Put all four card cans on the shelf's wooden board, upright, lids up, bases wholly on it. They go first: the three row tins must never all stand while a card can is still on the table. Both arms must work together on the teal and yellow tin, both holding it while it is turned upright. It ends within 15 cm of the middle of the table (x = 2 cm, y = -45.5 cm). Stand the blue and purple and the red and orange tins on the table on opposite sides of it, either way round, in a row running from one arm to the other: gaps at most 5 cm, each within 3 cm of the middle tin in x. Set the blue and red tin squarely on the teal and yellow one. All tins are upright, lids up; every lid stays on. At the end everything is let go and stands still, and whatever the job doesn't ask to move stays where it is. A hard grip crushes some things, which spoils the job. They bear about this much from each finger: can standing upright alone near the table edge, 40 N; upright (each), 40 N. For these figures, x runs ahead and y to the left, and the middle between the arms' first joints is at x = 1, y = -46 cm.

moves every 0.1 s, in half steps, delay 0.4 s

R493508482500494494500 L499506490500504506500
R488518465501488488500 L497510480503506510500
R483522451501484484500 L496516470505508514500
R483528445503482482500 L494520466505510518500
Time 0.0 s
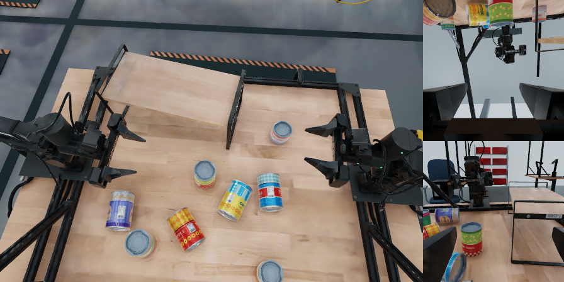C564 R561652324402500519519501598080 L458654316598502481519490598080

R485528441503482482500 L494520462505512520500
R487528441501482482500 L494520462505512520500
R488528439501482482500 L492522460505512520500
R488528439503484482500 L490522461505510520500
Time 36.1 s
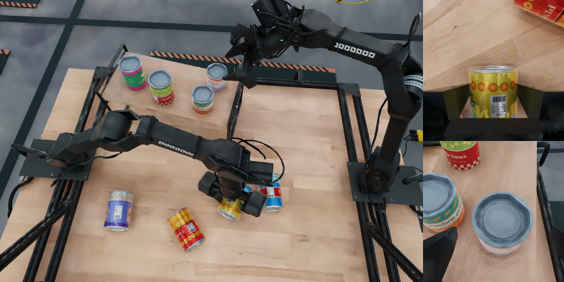C564 R511648382429570508513501599079 L518694292511595472415524548067

L500452500498498494490
L502446500493494480490
L502456502490490469490
L504464502488488465490
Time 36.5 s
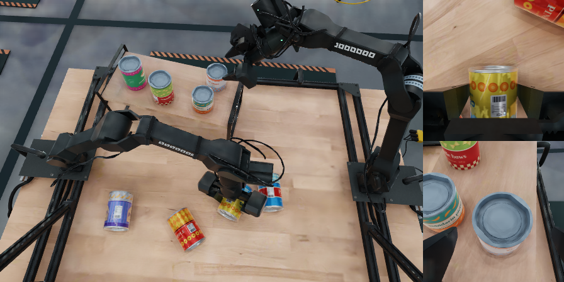C564 R511648382429570508513501599079 L518694292511595472415524548067

L506462500488488463490
L504478500493494478490
L502494500498498492490
hold
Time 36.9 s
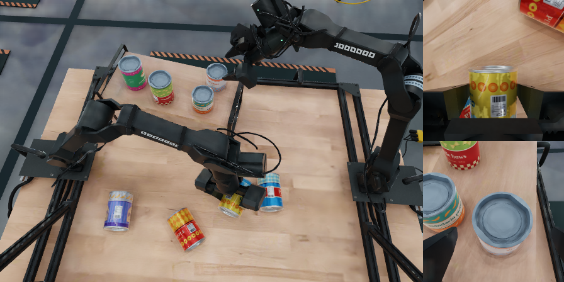C564 R511648382429570508513501599079 L518683292533589467420545540067

hold
hold
hold
R509492487492504500500 L500492500498498496490
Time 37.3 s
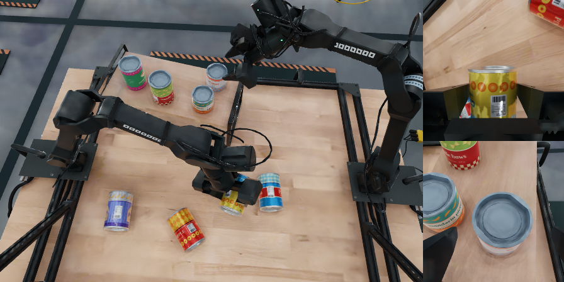C564 R511648382429570508513501599079 L519682292540585466422551537067

R520480473482508501500 L500486500498498494490
R523480455470512504500 L502480502495496488490
R523484443464514506500 L504478502495496482490
R516494437462514504500 L502482502493494480490
R514496437462514504500 L502482500493494480490
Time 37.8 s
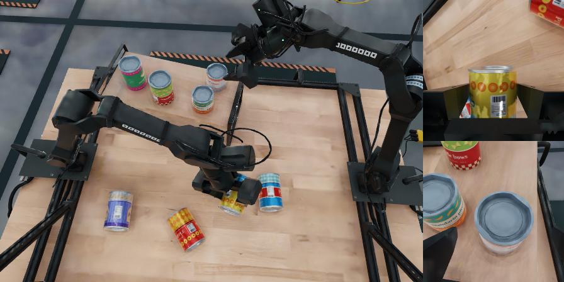C564 R514645378429570506517509598079 L519680292543584466423554535067

R512502435464512504500 L502484502493494480490
R510506435462512504500 L504482500495494480490
R508508435462512504500 L504482502495494480490
R510512435462512504500 L502482502493494480490
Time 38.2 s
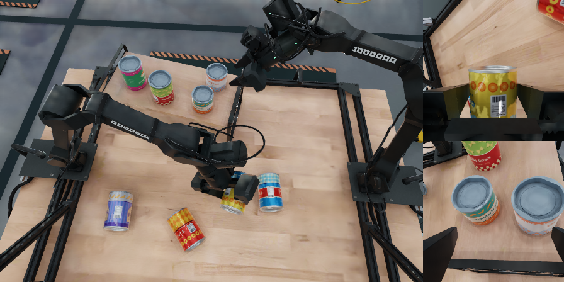C564 R517643366427568496526534591079 L519676292554576464430565530067

R510514435462512502500 L502484502493494480490
R510514435460512502500 L502484504493494480490
R510516437460510502500 L502482504493494480490
R513518439462508502500 L502484504493494480490
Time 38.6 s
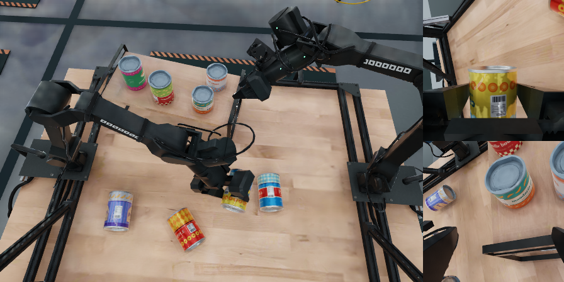C564 R519644355424564487532553578079 L520674292564568464437573525067

R513522441462508502500 L500484504493494480490
R513522441460508500500 L500484502493494478490
R515524441460508500500 L500482504493494480490
R517524443460508500500 L500484504493494480490
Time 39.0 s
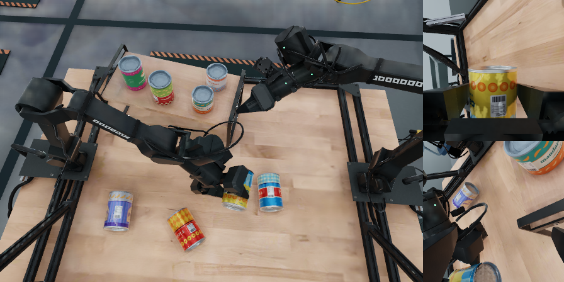C564 R522648340422557475537574556079 L520671293575555463448583518067

R519524443462508500500 L500484504495494480490
R519524447462506498500 L498484502495494480490
R512514467476502499500 L498490502495496488490
R510512473480502499500 L500492502495496490490
